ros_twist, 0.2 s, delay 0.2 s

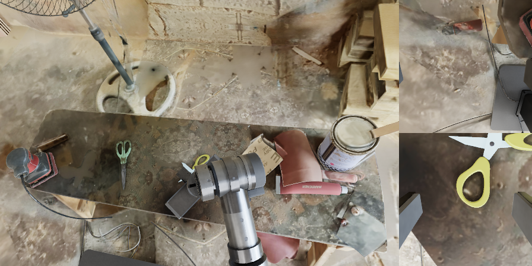R 471 -295 70, 19 28 -94, 82 -57 -1, 60. L 454 432 155, -1 1 -100, 4 -100 -1, 80. Camera 315 -461 727, 43 24 -87, 18 -97 -18

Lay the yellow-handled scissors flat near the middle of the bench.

right_twist: {linear: {x: -0.010, y: -0.013, z: 0.033}, angular: {x: 0.00, y: 0.02, z: 0.00}}
right_gripper: {position: 0.059}
left_twist: {linear: {x: 0.000, y: 0.000, z: 0.000}, angular: {x: 0.00, y: 0.00, z: 0.00}}
left_gripper: {position: 0.080}
